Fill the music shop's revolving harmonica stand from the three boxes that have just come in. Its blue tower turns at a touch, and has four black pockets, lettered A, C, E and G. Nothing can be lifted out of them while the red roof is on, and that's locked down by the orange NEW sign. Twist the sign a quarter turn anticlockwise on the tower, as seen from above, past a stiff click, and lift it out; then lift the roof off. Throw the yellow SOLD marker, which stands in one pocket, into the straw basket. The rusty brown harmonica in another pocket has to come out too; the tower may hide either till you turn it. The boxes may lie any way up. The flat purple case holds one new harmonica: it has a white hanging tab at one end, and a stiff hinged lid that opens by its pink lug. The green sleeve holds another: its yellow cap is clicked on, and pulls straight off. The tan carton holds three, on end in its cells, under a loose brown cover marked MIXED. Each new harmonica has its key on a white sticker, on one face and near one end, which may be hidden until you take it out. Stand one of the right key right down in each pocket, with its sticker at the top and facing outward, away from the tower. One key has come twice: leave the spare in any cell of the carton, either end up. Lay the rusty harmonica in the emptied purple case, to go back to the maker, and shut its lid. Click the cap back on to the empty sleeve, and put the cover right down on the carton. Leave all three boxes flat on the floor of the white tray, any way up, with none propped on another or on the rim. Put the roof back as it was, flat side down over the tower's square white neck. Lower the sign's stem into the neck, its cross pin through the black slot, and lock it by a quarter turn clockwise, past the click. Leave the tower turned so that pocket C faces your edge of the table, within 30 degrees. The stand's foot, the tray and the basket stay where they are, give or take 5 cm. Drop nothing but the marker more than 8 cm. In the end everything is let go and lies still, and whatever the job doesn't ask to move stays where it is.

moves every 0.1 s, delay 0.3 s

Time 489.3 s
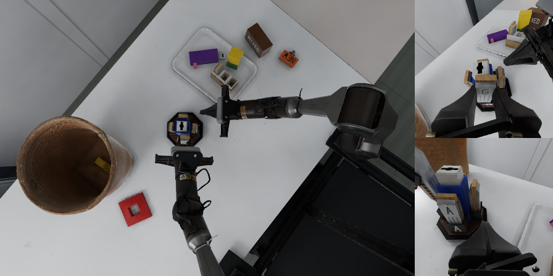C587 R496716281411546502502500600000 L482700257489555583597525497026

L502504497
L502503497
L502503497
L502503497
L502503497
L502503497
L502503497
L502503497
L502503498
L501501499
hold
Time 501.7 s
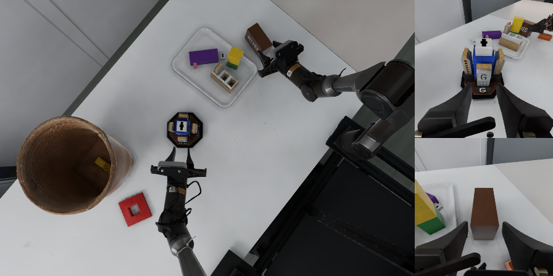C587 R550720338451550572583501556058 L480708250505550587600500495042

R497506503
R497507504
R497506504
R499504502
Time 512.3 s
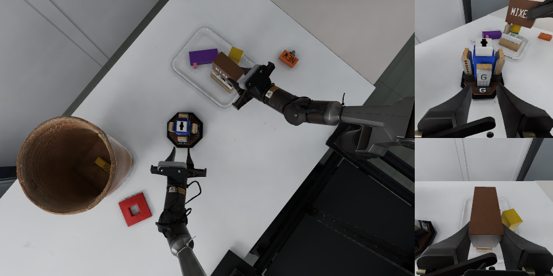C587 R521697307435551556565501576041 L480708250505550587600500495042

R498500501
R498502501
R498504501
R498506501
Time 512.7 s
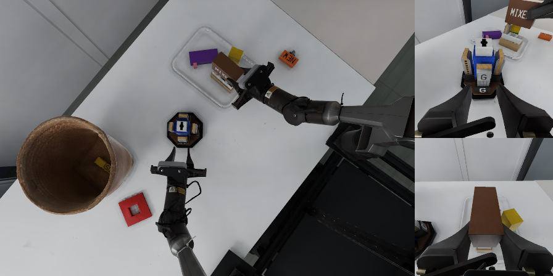C587 R520697307435551556565501576041 L480708250505550587600500495042

R499507501
R499507501
R500508501
R500510501
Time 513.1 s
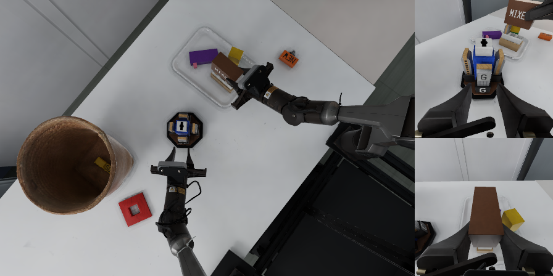C587 R520698307434551556565501576041 L480708250505550587600500495042

R500512501
R499512500
R499511500
R499510500
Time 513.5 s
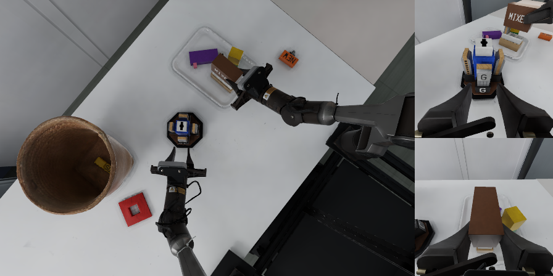C587 R520701307435551556565501576041 L480708250505550587600500495042

R500509501
R500509500
R499508500
R499505500
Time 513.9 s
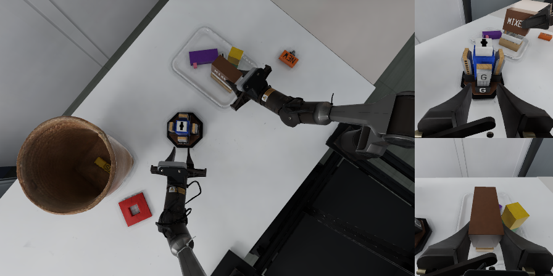C587 R520704308435551556566501576041 L480708250505550587600500495042

R499502500
R500501500
hold
hold
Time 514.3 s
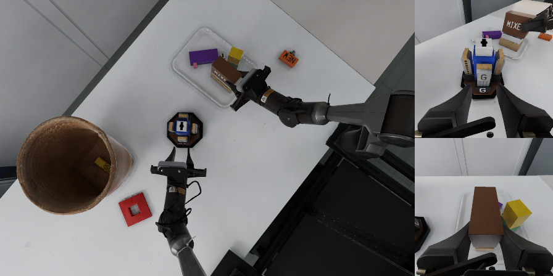C587 R520706308435551556566501575041 L480708250505550587600500495042

hold
R499503500
R499506500
R500508500
R500508500
R500507501
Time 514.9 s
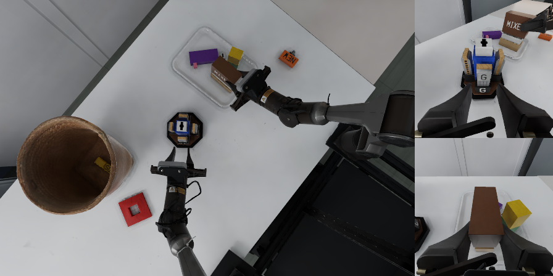C587 R520707308435551556566501575041 L480708250505550587600500495042

R499507501
R500509500
R500510500
R500510500
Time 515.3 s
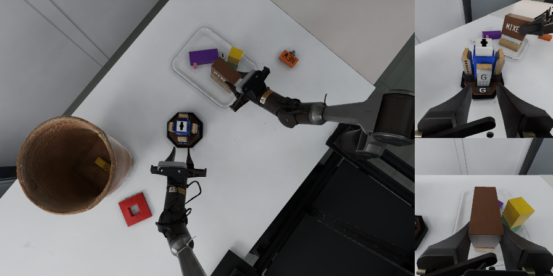C587 R520709308435550556565500576041 L480708250505550587600500495042

R500510500
R501510500
R501507500
R501504500
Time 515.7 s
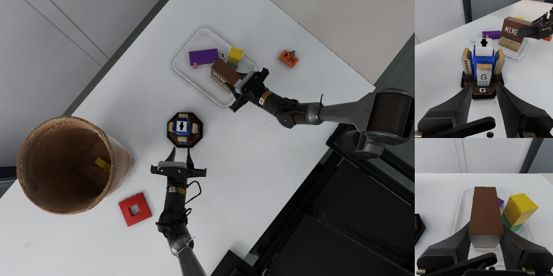C587 R520712308435551556565500576041 L480708250505550587600500495042

R500502500
hold
hold
hold
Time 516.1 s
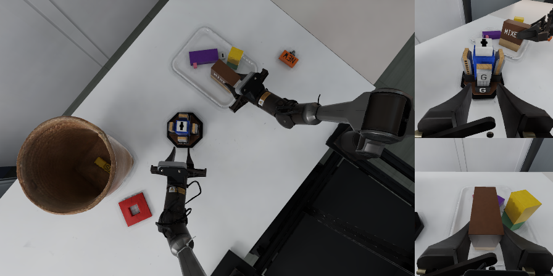C587 R520713308434550556565500576041 L480708250505550587600500495042

hold
R501501500500501500518 L492496488499495504540
R501501500500501500518 L484492476499490507540
R501501501500501500515 L479492471498488509540
R501502500 L474493468496486509523
R501502500 L471495467495486510510
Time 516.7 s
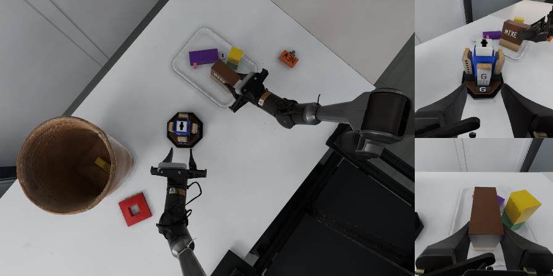C587 R520713308434550556565500576050 L480707248502549587600501497067

R501502500 L473496469495487509500
R507498495 L472497469495487508500
R512494490 L471497467494486508500
R515491488 L473498468494486508500
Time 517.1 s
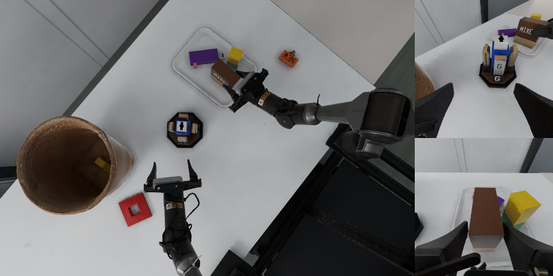C587 R519713308434550557565500576058 L472703238484551585599512511100

R516487488 L473499466493486507500
R516486488 L472499464492486507500
R516487487 L473499464492486506500
R511491492 L474500462492486505500
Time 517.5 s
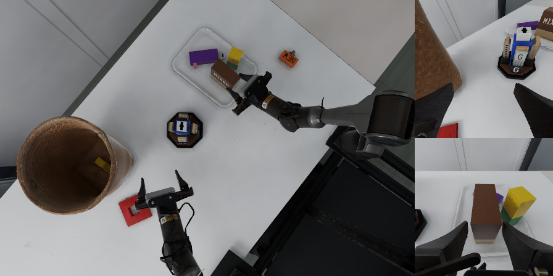C587 R523712305435551557566501575058 L464701228467552579594522525100

R506494496 L475502461491486504500
R503496499 L476503460491486503500
R502497499 L477504459491486502500
R502497499 L479505458490487501500
